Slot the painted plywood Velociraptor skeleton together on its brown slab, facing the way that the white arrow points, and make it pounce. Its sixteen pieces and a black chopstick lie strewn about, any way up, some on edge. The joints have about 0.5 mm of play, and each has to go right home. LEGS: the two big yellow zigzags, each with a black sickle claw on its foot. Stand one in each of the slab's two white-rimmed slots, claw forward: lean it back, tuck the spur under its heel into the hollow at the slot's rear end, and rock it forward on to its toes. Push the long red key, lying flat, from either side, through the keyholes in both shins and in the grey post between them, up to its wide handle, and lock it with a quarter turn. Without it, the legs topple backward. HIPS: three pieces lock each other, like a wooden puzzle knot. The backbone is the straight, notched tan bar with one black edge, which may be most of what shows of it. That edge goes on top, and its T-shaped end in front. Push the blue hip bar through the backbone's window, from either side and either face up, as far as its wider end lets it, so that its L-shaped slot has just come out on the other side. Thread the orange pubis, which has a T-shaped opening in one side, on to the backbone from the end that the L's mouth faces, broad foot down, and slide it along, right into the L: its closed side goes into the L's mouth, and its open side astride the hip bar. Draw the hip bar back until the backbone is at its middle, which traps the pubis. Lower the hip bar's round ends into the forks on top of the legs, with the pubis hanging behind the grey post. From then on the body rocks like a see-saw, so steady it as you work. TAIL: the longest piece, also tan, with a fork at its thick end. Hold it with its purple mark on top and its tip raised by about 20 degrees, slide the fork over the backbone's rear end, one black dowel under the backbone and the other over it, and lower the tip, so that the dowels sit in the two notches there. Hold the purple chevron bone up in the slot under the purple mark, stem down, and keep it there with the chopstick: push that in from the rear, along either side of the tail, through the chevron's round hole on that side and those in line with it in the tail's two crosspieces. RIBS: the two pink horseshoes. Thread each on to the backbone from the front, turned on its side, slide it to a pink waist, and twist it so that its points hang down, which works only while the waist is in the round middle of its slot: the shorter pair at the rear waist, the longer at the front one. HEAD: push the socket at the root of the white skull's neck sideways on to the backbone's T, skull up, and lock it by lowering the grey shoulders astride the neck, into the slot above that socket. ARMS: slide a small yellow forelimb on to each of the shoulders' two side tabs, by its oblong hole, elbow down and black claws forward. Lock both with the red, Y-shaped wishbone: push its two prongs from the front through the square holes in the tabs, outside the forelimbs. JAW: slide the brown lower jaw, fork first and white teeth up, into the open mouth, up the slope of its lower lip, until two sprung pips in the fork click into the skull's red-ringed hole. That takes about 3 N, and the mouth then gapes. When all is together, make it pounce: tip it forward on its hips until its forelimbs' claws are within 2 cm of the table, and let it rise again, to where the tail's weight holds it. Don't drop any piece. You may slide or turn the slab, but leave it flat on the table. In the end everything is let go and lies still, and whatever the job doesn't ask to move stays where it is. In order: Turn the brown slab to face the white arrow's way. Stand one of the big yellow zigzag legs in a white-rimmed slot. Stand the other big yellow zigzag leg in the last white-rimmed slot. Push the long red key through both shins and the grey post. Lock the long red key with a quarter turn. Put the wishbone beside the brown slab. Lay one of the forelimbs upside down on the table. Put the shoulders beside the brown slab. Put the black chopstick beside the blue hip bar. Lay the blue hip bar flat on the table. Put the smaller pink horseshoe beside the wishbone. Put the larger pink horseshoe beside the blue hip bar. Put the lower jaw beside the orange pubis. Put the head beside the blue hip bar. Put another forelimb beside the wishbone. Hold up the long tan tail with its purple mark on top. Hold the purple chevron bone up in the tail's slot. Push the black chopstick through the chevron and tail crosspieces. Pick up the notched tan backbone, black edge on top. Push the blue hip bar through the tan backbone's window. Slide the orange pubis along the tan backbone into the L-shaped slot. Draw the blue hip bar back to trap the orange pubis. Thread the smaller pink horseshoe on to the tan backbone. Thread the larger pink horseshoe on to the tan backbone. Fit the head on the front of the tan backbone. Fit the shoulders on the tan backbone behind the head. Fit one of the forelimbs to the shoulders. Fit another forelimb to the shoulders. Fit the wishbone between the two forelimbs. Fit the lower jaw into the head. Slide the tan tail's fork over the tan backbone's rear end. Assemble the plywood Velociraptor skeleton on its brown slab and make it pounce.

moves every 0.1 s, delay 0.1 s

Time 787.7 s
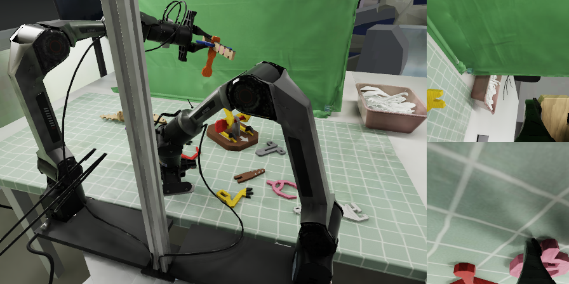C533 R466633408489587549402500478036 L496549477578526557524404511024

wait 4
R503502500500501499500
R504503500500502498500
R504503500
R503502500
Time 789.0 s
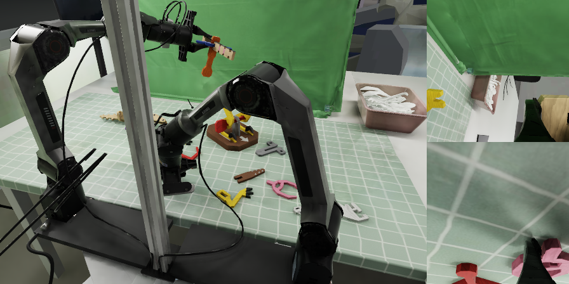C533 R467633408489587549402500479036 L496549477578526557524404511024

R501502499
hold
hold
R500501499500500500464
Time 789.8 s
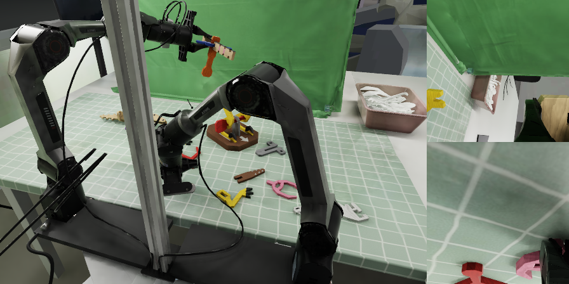C533 R468633409491586550402501481011 L496549477578526557524404511024

R498501499500499501490
R499501499
hold
hold
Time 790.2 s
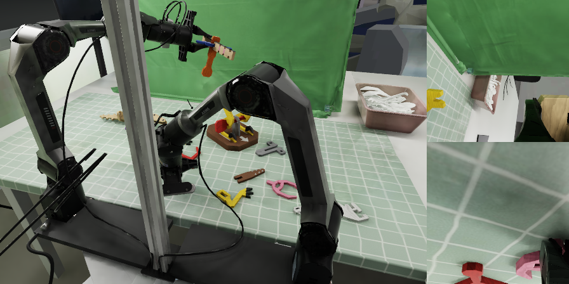C533 R468633409491586550402501481011 L496549477578526557524404511024

R499501499
R499501499
R499501499
R499501498
R499501498
R497488498 L496515503497500501490
R496474498 L493529506493500503490
R499465502501505504490 L490540508491500504490
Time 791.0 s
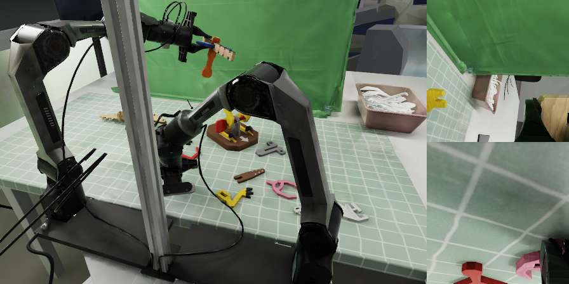C533 R468633408492587549402502480011 L495551477578527557525404512024

R501457506503510507490 L488546509489500505490
R503453510506516512490 L487547507488500505490
R504453512506520514490 L487547505487500504490
R507454513507522515490 L486546503487500503490
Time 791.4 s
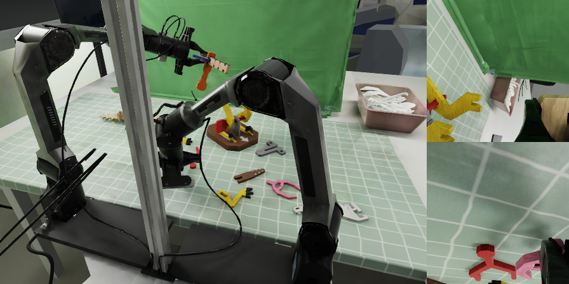C533 R470626409494586550400498492011 L492565480575537554530407522024

R509454513507521515490 L485546502487500503490
R509454513508521516490 L484545501487500503490
R510454513508521516490 L484544499486500502490
R513456513508522516490 L489530499490500501490
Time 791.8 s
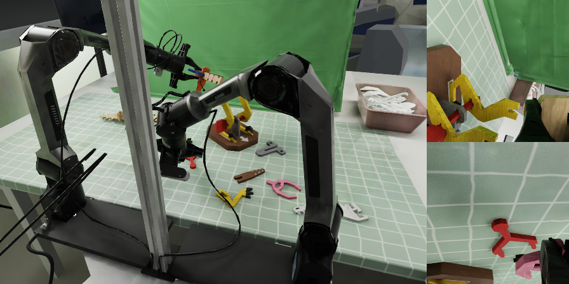C533 R473617411496583556402485515011 L486579481572548550534412534024

R515456512508522516490 L495516499494501500490
R516456512508521516490 L499506498497501499490
R517457511508521516490 L500502498
R518458510508521516490 L499502499
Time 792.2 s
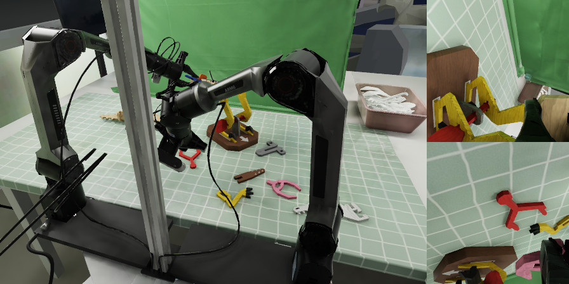C533 R478608414498579561411470535011 L484584481572551547535415539024

R519459509508521516490 L499502499
R520459509508521517490 L499502499
R521459508509521517490 L500502499
R521459507509520517490
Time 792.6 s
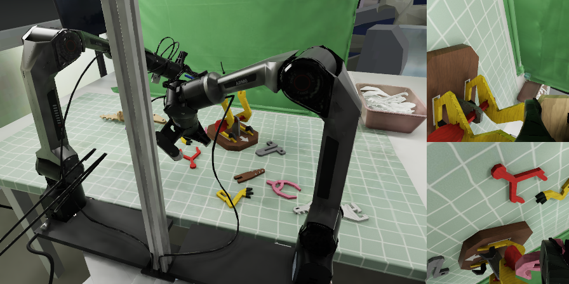C533 R483599416501575566427455552011 L484584480572551547534415540024

R521460507509520517490
R521461506509520518490
R522461506509520518490
R522461506510519519490
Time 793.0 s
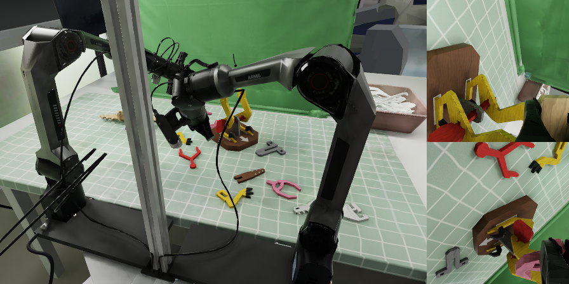C533 R489591417504571571447442562011 L484585480572551546534415541024

R522462506510519519490
R521463506510519519490
R520463506510518519490
R519464506511518520490
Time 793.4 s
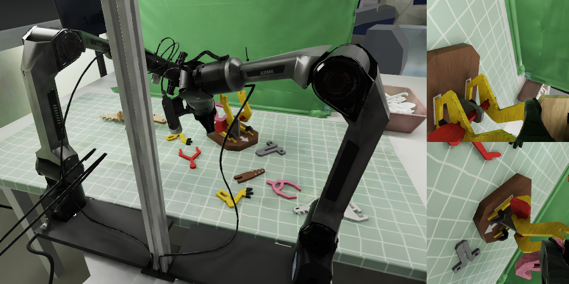C533 R495584419507566575472430565011 L484585480572551546534415541024

R517463507512517521490
R514465509512516521490
R512466511513515521490
R509466512513514522490
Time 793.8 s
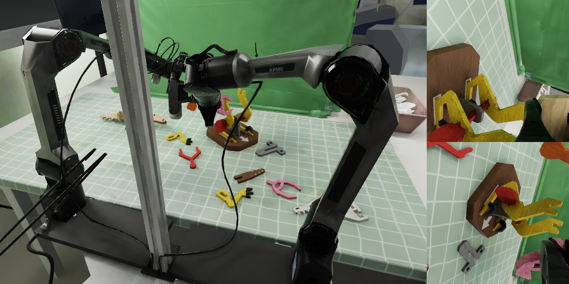C533 R499577420509561579497421561011 L484585480572551546534415541024

R507466513514513523490
R505466512513511523490
R504466511513510522490
R502469509511507519490
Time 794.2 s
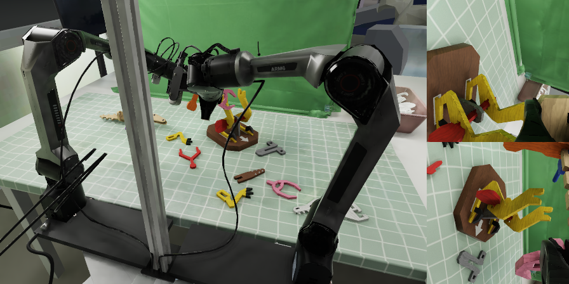C533 R501573424510554584521417551011 L484585480572551546534415541024

R500473509509504514490
R499477509507502509490
R498479510506501507490
R498481511505500506490
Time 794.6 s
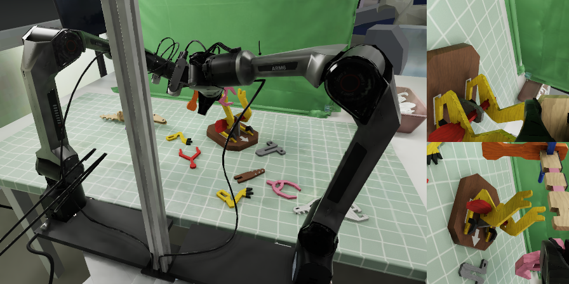C533 R501570426510550586533417545011 L484585480572551546534415541024

R497483512504500505490
R497484509504500505490
R498484506504500504490
R499484504504500504490
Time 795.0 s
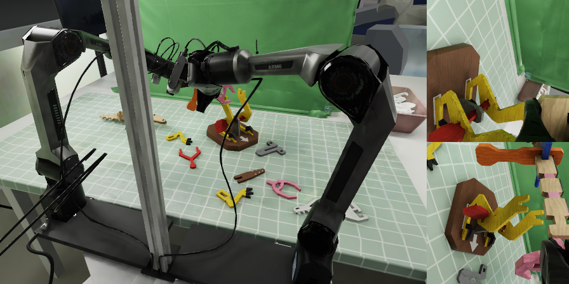C533 R500570428509550586535417544011 L484585480572551546534415541024

R499483503504499504490
R500483503504499504490
R500483503504499504490
R501484502504500503490
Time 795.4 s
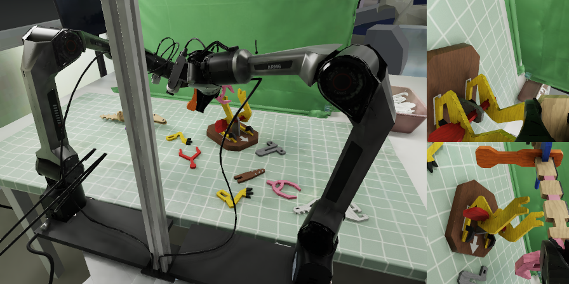C533 R500570429509550586535417544011 L484585480572551546534415541024

R501487501503500502490
R501492500
R501496500
hold
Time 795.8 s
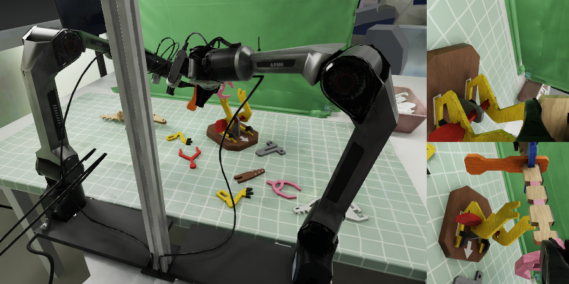C533 R499566429507547588537417542011 L484585480572551546534415541024

hold
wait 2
R499500502499502499490
R496500504498503498490
R496502503498503498490
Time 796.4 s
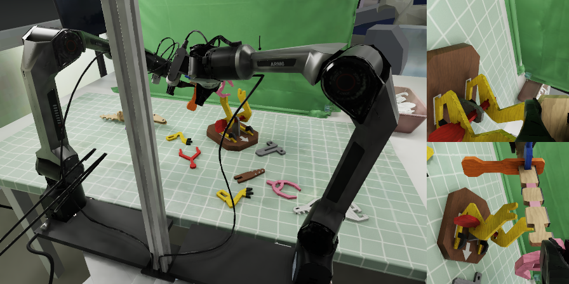C533 R499564430507546588538417541011 L484585480572551546534415541024

R496507503496504496490
R496509504496505496491
R496509503496504496491
R497509501497503497491
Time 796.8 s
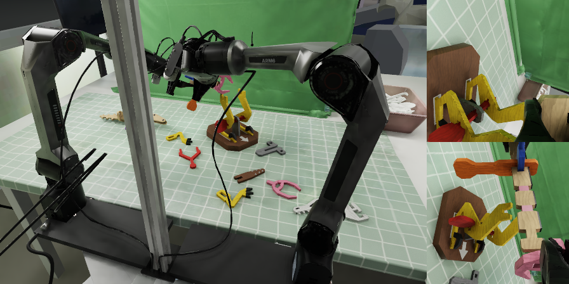C533 R499563432512547587538417540011 L484585480572551546534415541024

R498509499497501498491
R498509498
R497508498
R497508498
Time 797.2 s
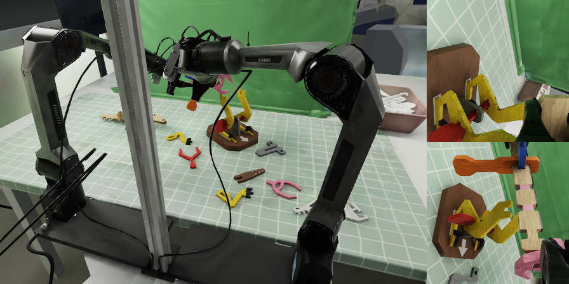C533 R499564432514548587538417540011 L484585480572551546534415541024

R498507499
R499505499
R499503500
hold
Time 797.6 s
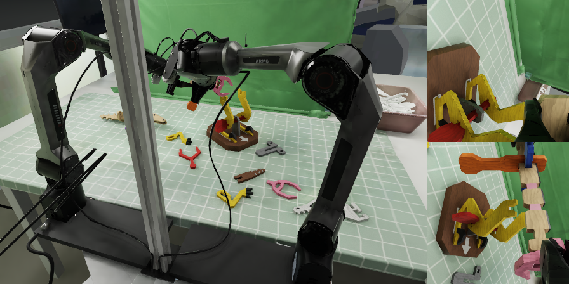C533 R498565432514549586537417541011 L484585480572551546534415541024

hold
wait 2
R500500502
R499501503501501500491
R499502505
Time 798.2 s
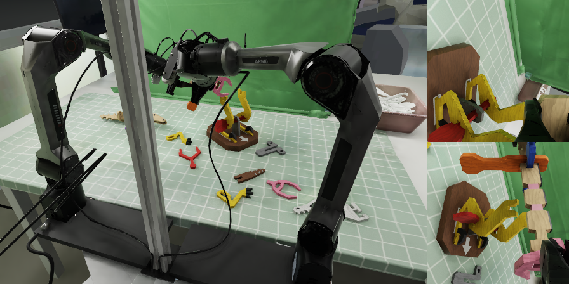C533 R498566432514549586537417542011 L484585480572551546534415541024

R498501506501501500491
R499499505
R499497504
R500496503
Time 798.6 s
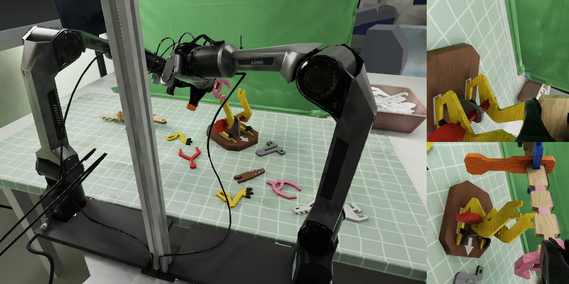C533 R497568432515550585536417542011 L484585480572551546534415541024

R501496503
R501496503
R501496503
R501496503
R501497502
R500498502
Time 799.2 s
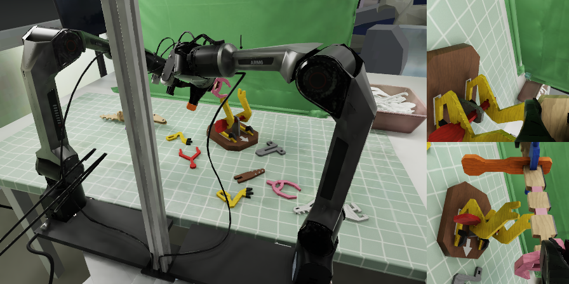C533 R497567433515549586536416541011 L484585480572551546534415541024

R500500501
hold
hold
R500501501
R499501502
R499501502
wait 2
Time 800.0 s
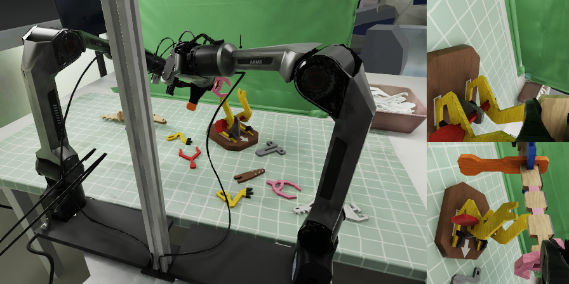C533 R497567434516549586537416541011 L484585481572551547534415541024

hold
R501501501
R502502501
R502503502
R502504502
R500504501
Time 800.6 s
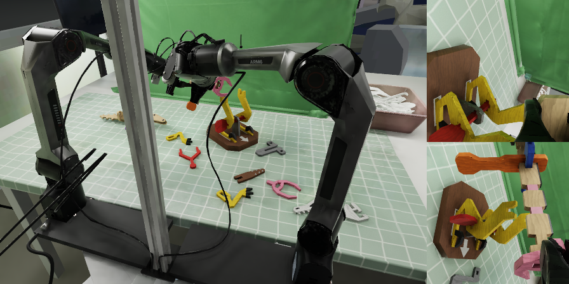C533 R498567434516549586537416540011 L484585481572551547534415541024

R497503500
R497502501501497500491
R497502502502495501491
R498502501501495501491
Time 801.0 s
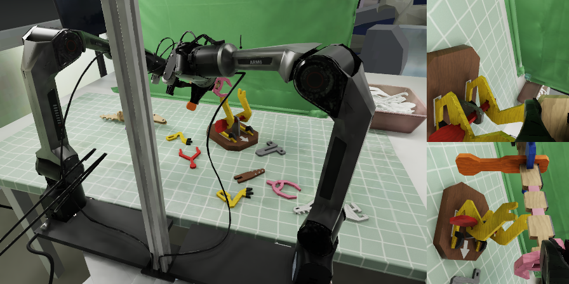C533 R498567435515548586537416540011 L484585481572551547534415541024

R499501500501497501490
hold
R501499497
R501499497
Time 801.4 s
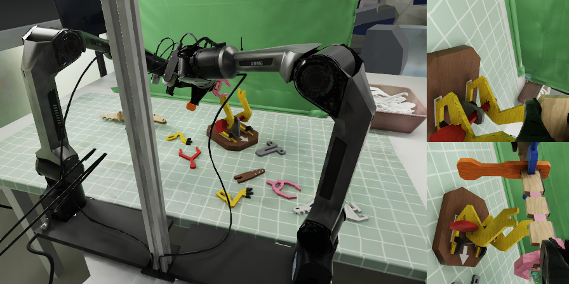C533 R497568436513547587536416540011 L484585481572551547534415541024

R501499497
R500499498
hold
hold
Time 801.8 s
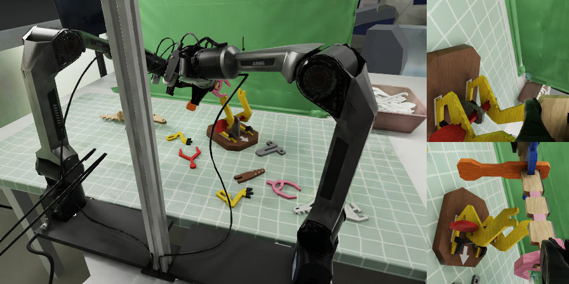C533 R497568435512547587536416540011 L484585481572551546534415541024

hold
R499500502499497501490
R498500505499495501490
R497501507498494501490
R496501507499495501490
R496502507499497500490
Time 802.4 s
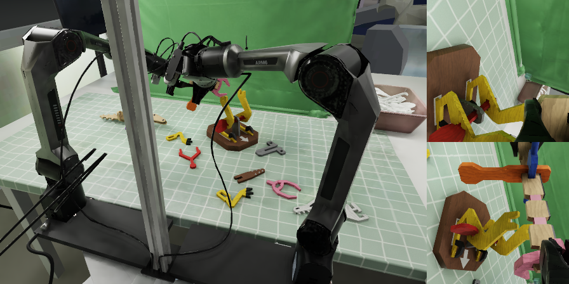C533 R497568437508548587535417543011 L484585481572551546534415541024

R496502504
R496504503
R496503504
R496503506
R496503507501500501490
R495503507503501501490
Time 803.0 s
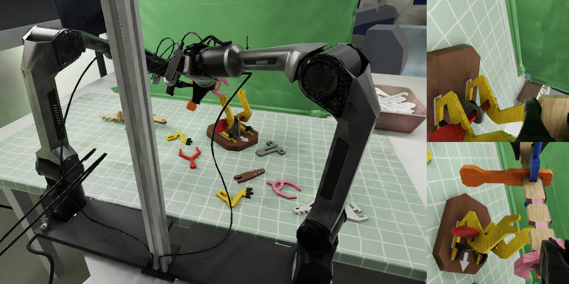C533 R496568437507548587535417543011 L484585481572551546534415541024

R494503509503501501490
R494504510
R494504509
R494504510
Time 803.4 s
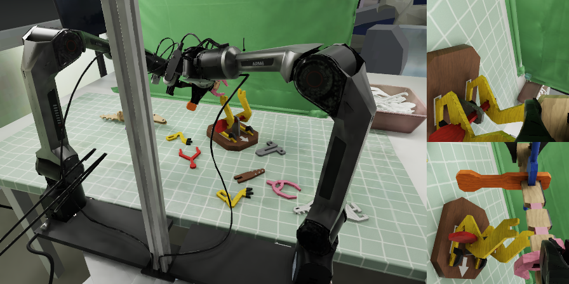C533 R496568439508546588536416541011 L484585481572551547534415541024

R494503511
R495503511
R495503511
R494503511
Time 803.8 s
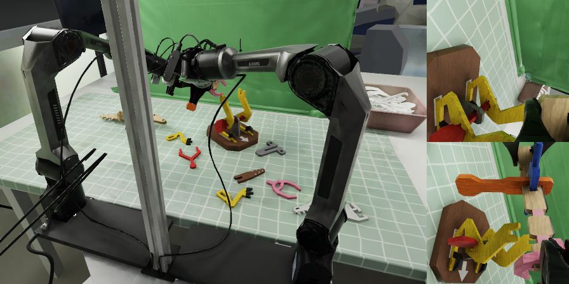C533 R495569441507546588537416541011 L484585481572551547534415541024

R495503510
R495503511
R494503511
R495503510
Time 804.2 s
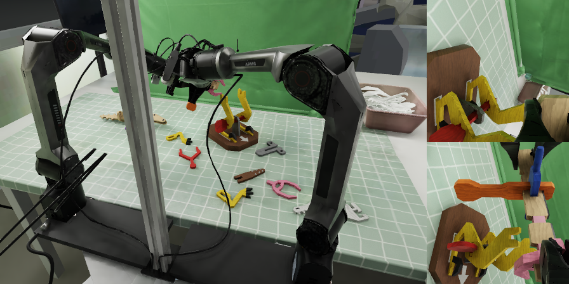C533 R494570443507546588537416541011 L484585481572551547534415541024

R495503510
R494503511
R495503511
R495503511
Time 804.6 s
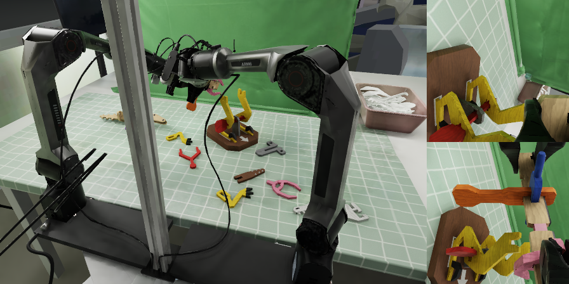C533 R493570445508546588537416541011 L484585481572551547534415541024

R494503511
R495503510
R495503510
R494503511
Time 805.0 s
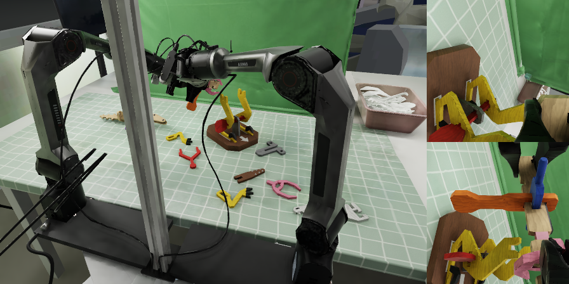C533 R492571447508546588537416540011 L484585481572551547534415541024

R495503510
R495503510
R494504511
R495503510
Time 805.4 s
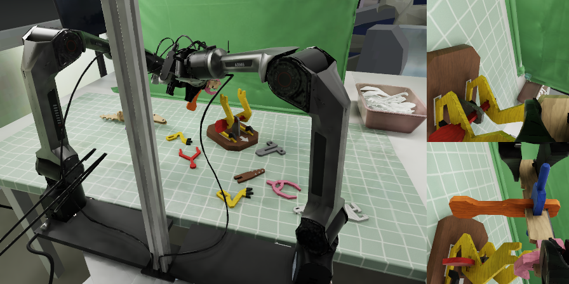C533 R491571449508546589536416540011 L484585481572551547534415541024

R496503508
R497502505
R497502504
R498502504
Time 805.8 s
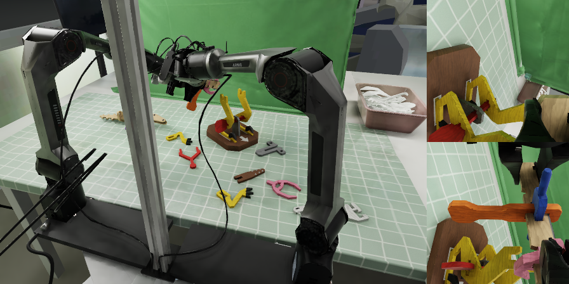C533 R490572450508546589536416540011 L484585481572551547534415541024

R498502504
R498502503
R499501502
hold
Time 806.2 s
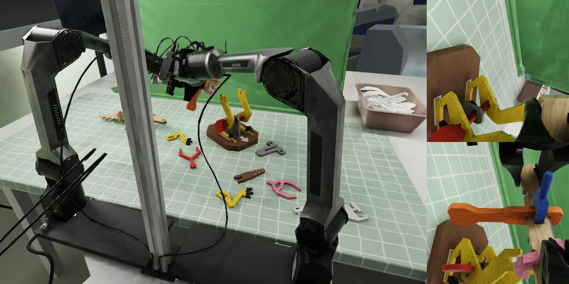C533 R490572451507546588536416541011 L484585481572551547534415541024

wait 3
R500499501
R500498502
R500498503
R499498504
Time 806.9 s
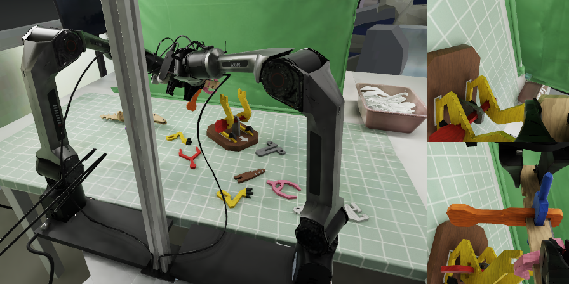C533 R490572452507546588536416541011 L484585481572551546534415541024

R499499503
hold
hold
hold
